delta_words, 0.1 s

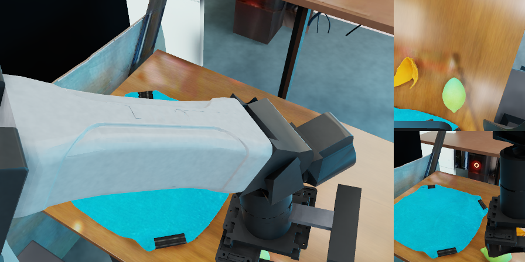R 59 522 230, 18 98 1, -32 7 -95, 74. Camera 610, 0 77 63, 100 0 0

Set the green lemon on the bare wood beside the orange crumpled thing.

R right 2 up 10 away 4 tipaway 1 tipright 1 close 1
